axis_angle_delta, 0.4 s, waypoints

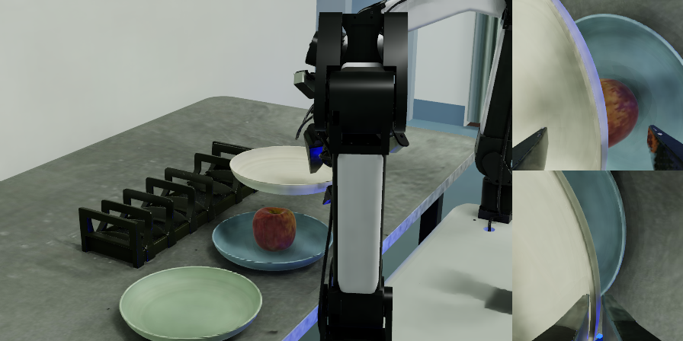R 259 -117 131, 4 60 -80, -8 -80 -60, 6. L 191 26 136, 53 -34 -78, -66 41 -63, 53. Camera -297 998 573, 49 -79 -36, -85 -53 0

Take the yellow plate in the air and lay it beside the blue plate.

right position: -0.2 0.2 0.3; rotation: 0.72 -0.26 0.64 1.3; gripper: 0.0
left position: -0.2 0.3 -0.4; rotation: 0.91 0.41 -0.02 1.3; gripper: 5.4
